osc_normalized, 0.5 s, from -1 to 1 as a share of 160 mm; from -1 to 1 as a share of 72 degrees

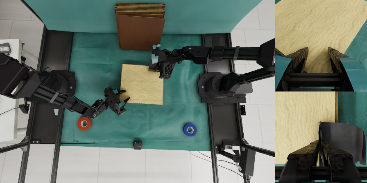R 88 -104 91, -4 45 -89, 99 -8 -9, 3. L -56 60 82, 47 -74 -48, -84 -54 0, 37. Camera -162 16 794, 17 -2 -98, 0 -100 2

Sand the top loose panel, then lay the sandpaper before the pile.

[0.000, -0.009, 0.001, 0.001, 0.004, -0.004, 1.00, 0.003, 0.004, 0.003, 0.000, 0.002, 0.001, -0.22]
